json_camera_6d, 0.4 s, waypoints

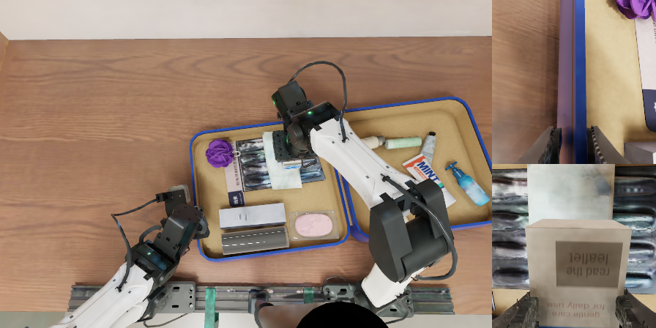R 108 -32 862, -6 18 98, 99 -11 8, 38. L -126 118 885, 18 -35 92, 94 -22 -26, 15. Camera 914, -2 -34 -94
{"right": {"position": [0.108, -0.032, 0.862], "rotation": [-0.121, -0.978, 0.170, 0.991, -0.108, 0.084], "gripper": 0.038}, "left": {"position": [-0.126, 0.118, 0.885], "rotation": [-0.297, -0.911, -0.285, 0.938, -0.223, -0.264], "gripper": 0.015}}

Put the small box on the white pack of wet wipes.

{"right": {"position": [0.101, -0.028, 0.892], "rotation": [-0.131, -0.977, 0.171, 0.991, -0.129, 0.018], "gripper": 0.034}, "left": {"position": [-0.126, 0.118, 0.885], "rotation": [-0.298, -0.911, -0.284, 0.938, -0.224, -0.265], "gripper": 0.008}}
